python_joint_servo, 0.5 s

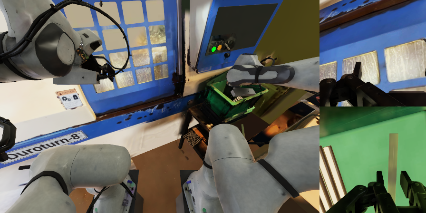R joints 82 -46 -105 -123 -51 116 -3, 464 -447 116, -11 3 -99, -16 99 5, 30. L joints 1 -62 9 -160 5 126 4, 349 262 399, 46 -2 -89, 0 100 -2, 88. Camera -107 -4 700, 69 0 -72, 0 -100 0
right.servo_j([1.440, -0.801, -1.824, -2.143, -0.894, 2.024, -0.055])
right.gripper.move(0.030)
left.servo_j([0.017, -1.085, 0.151, -2.795, 0.080, 2.197, 0.064])
left.gripper.move(0.088)

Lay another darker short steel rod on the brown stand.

right.servo_j([1.407, -0.799, -1.773, -2.115, -0.852, 1.986, -0.089])
right.gripper.move(0.000)
